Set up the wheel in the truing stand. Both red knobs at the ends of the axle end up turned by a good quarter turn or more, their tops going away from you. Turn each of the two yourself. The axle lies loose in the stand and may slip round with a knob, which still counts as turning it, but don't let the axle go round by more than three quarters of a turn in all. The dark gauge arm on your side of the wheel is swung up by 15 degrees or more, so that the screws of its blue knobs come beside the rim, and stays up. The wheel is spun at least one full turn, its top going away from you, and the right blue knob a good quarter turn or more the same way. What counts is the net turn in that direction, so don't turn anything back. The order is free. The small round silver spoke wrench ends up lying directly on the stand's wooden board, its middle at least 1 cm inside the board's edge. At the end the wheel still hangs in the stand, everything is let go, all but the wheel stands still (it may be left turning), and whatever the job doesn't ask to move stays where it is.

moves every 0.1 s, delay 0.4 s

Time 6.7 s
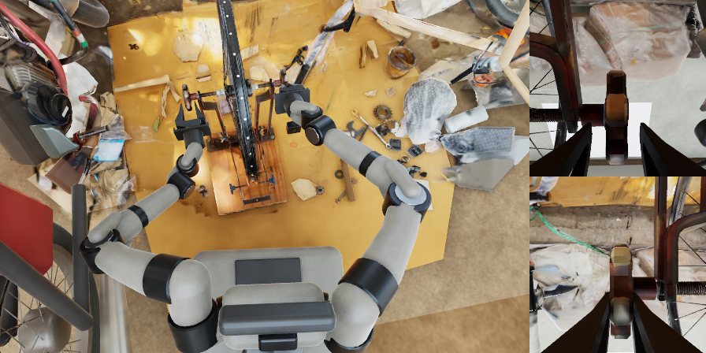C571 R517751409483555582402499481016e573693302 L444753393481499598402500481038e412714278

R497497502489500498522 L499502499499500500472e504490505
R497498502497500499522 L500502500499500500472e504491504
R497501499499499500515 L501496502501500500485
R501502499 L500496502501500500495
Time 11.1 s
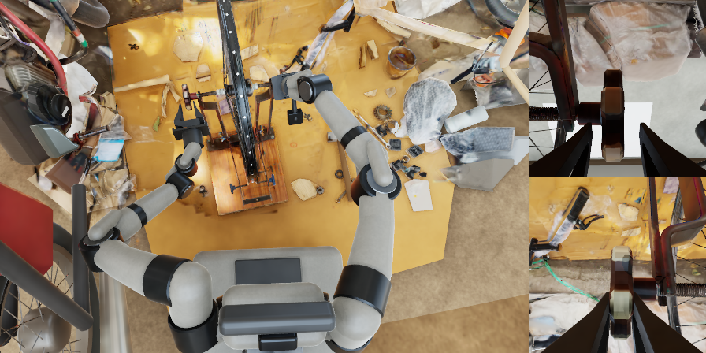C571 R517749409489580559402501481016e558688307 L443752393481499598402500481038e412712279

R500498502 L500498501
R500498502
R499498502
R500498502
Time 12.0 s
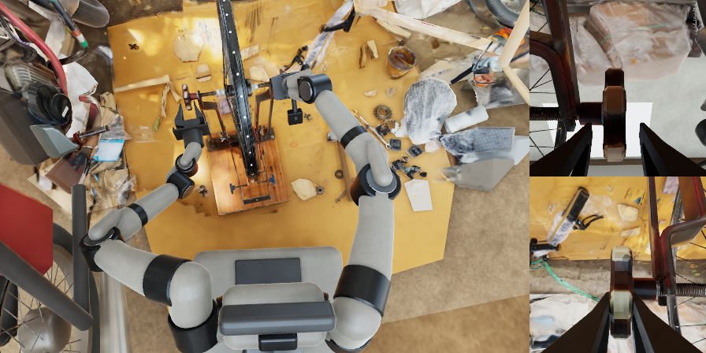C571 R517749410489579560402501481022e558688307 L443752393481499598402500481026e412712279

L500500500500500500495
L500500500500499500505
R502501485498501505500 L499499500495500499500
R505500470496503510500 L499498500489500498500
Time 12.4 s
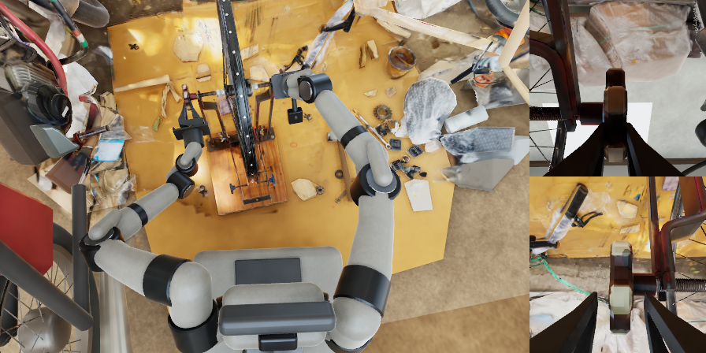C571 R516749410488579560402500480037e558687307 L443752394481499598402500481016e412711279

R515502463495504510500 L500498500486500497500
R500500500500500500500 L500500500500500500500
R500500500500500500500 L500500500500500500500
R481497498502499503500 L502501500
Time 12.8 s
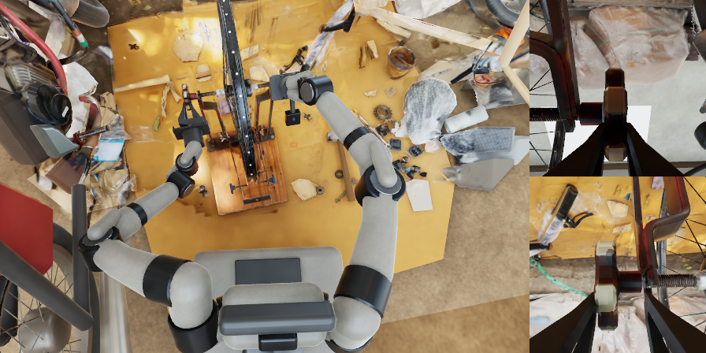C571 R518748411486578561402498481038e560687306 L443751394480506598402500480017e412710279

R502504491 L498500500497500499500
R499506492 L499500498
R503506498 L500500498
R503502502e497501502 L501501498
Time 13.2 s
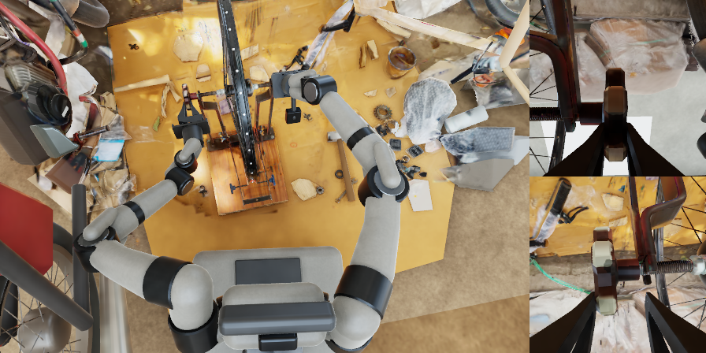C571 R516745410481576562402492479038e562687306 L443751394479511597402500479017e411707278

R499503499 L501501498
R500503499 L501501498
R500503498 L501501498
R502502499
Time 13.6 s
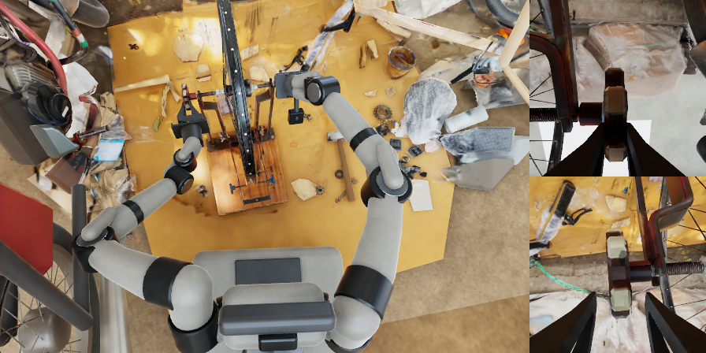C571 R516746409480577561402490480038e563687306 L443751394479512597402500479017e411706278

R502502499
R501502499
R502501500
hold
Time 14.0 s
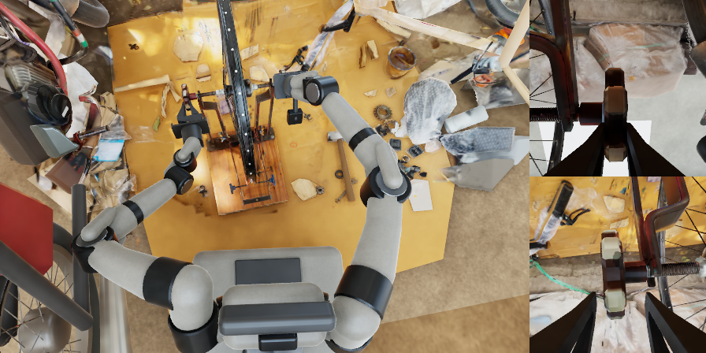C571 R515746408480577561403490480038e563687306 L443751394480512597402500479017e411706278

R505496496 L500499500492500499500
R508491492 L501498499483501497500
R509486482 L500497499480501496500
R515482477 L500495500481500497500
R514490471498503506500 L500495501481500497500
R513498469496505513500 L500496501481500497500
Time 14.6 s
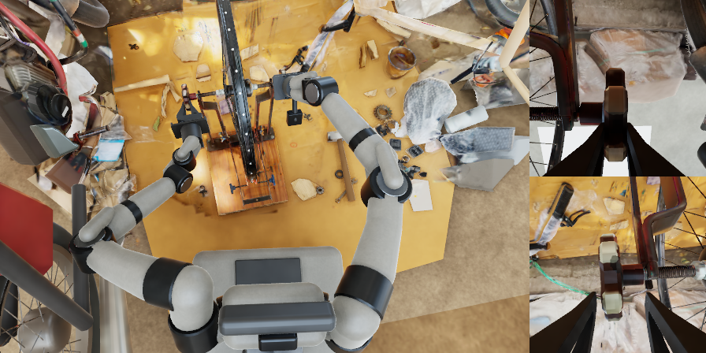C571 R514746406479578559403491478038e565685304 L443750394481523595402501480017e410702278

R514504477496505510500 L500497501488500498500
R514514480495505510519 L500497501488500499500
R510519477495505514519 L500498501483501498500
R504518480496502511512 L500500500486500498500
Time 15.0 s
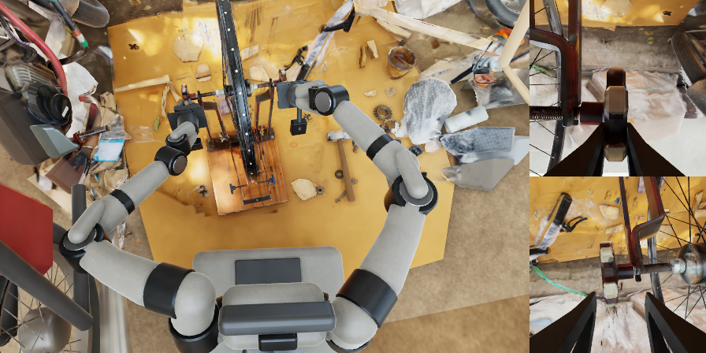C571 R517741394473577557404481480038e575682298 L443749394483550585402501480017e411694278

R505520483496502512500 L501498502488500498500
R504521484496504516500 L501498502485500498500
R502519485496503514500 L502500500486500498500
R504526483495503513500 L501499501487500498500
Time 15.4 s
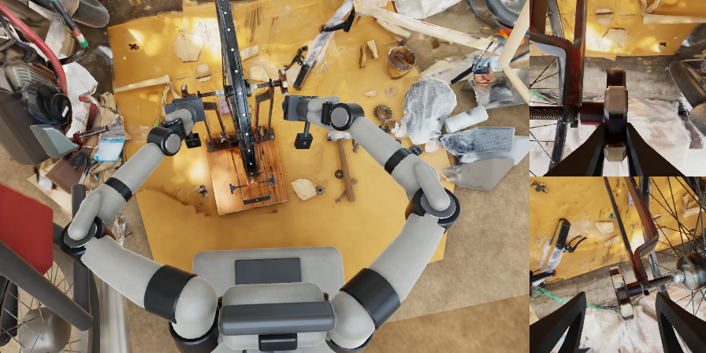C571 R522749386468578553406469488057e584683292 L443749394486565575402501480016e413691281

R502523482495503516500 L500499501484500498500
R502519485496502513500 L502500500486500498500
R505524484496503513500e512518492 L502500499493500499522
R502523483496503516500e512520491 L501500499498500500522
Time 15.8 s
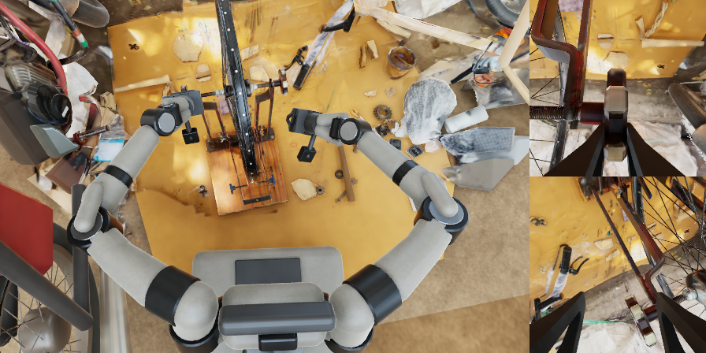C571 R525757380458575551412454496057e589687289 L443748395489578562402501480016e417689286

R503521484496503513500 L500500500500500501515
R505522484496504513500 L500496494
R502521484496504516500 L500492489
R502519486497503513500 L497491490
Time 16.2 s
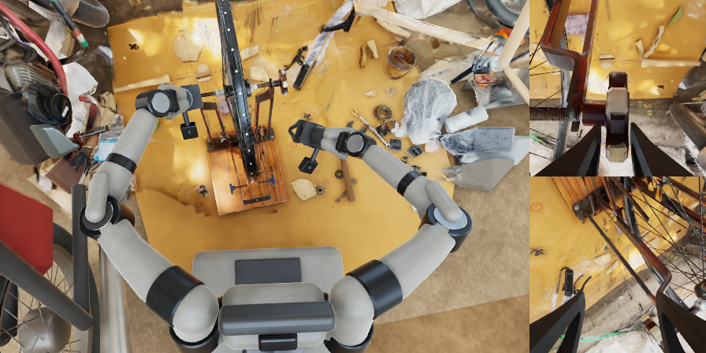C571 R526766374447571547421439503057e593693287 L443748395491585552402502481036e421688289

R501522486496503513500 L492491491
R501524486496504516500 L494492487
R501520488496504513500 L496493490
R497521487496504513500 L495491490e492497492
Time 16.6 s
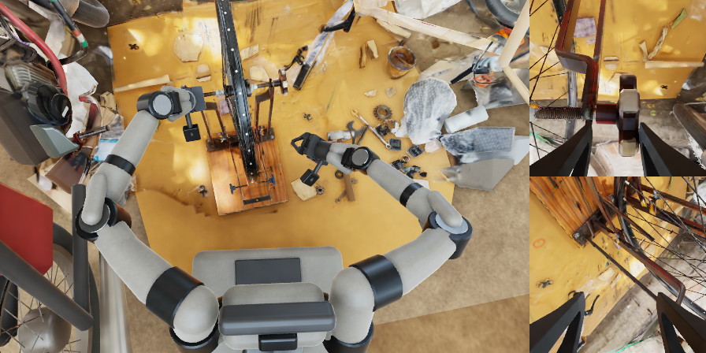C571 R528777367438566544432428512057e596699285 L445745392492585553402502482037e420687287

R494520488497504516500e503530494 L496491488e491496490
R496519489497504513500e503529493 L496494490
R493525484495503513500 L494494491
R488524485496503516500 L496491488
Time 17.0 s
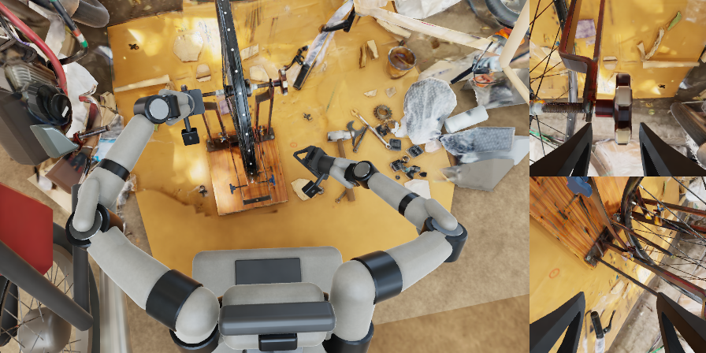C571 R529786362431558543444419520057e597707283 L445742387491585553402501482037e417684284

R492518493498504513500 L497492490
R487518490497503513500e496534491 L495492491500499501540
R487516493497504514500e496537489 L495493490499499501540
R488520489496504513500 L496493490499499501539
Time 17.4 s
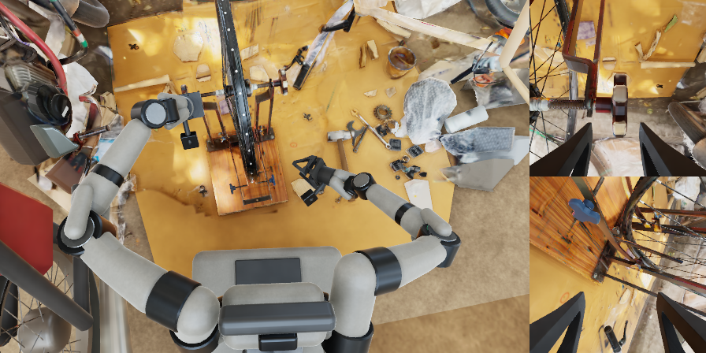C571 R528796357425549543460413529057e597717281 L446739383492585552402502482037e415682280

R489516486497501509500 L496495495500499501519
R494507495499502508500 L496497495500499501508
R496502501501502508500e496522489 L496498495
R495506499500502508500e496527485 L496496495
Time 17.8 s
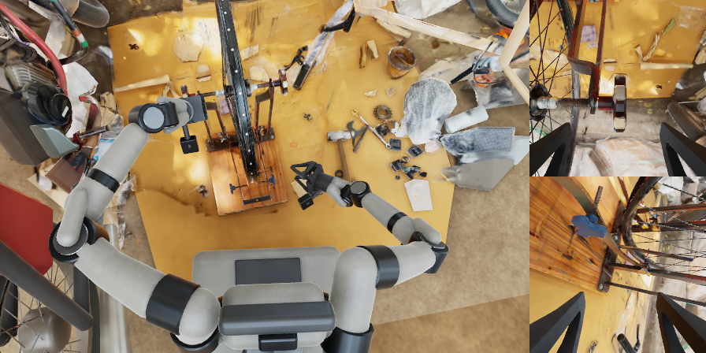C571 R524804353420541544474411537057e595729279 L446736379492585552402502482082e413680277

R493512491497501506500 L496496496
R492513489496500504500 L496497497
R496507497 L496499497
R498503500500501502500e497516488 L496499498
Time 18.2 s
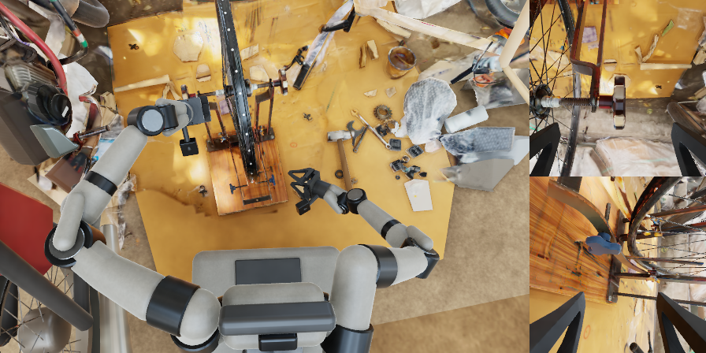C571 R523806353418533546484408537057e593736276 L447735377492585552402502482089e413679275

R498502500500502503500e496519484 L496499498
R496507494498501503500 L496498498
R493510491498499503500 L496498498
R497504498 L496499499
